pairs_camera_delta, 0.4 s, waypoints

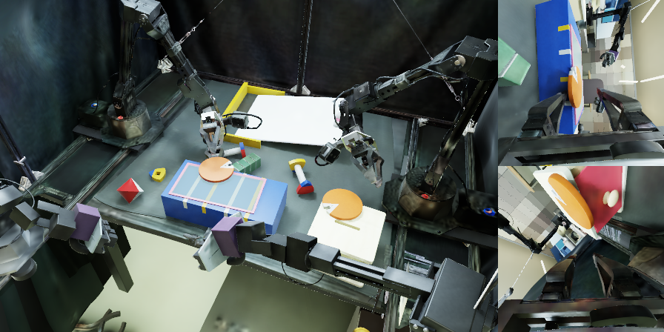R 299 35 889, 14 89 -45, 61 28 74, 33. L -95 -20 1030, 20 79 -58, -6 -58 -81, 62. Camera 800, 0 -73 -68

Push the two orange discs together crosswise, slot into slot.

R: position x=-18 y=-17 z=+8 rotation rx=-12.2 ry=-7.4 rz=+30.4 grip=-1 | L: position x=+0 y=+0 z=+0 rotation rx=+0.0 ry=-0.1 rz=+0.0 grip=+1
